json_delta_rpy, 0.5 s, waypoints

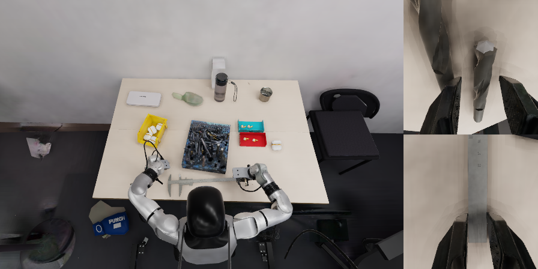R 239 -194 13, 2 41 -91, 100 -1 1, 17. L 281 272 15, -12 28 -95, -93 -37 1, 35. Camera -29 12 1076, 45 -2 -89, -6 -100 -1

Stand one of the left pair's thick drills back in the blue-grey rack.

{"right": {"grip": 0.00}, "left": {"position": {"x": -0.8, "y": -1.7, "z": -2.8}, "rotation": {"roll": -0.4, "pitch": -0.2, "yaw": 0.5}, "grip": 0.00}}
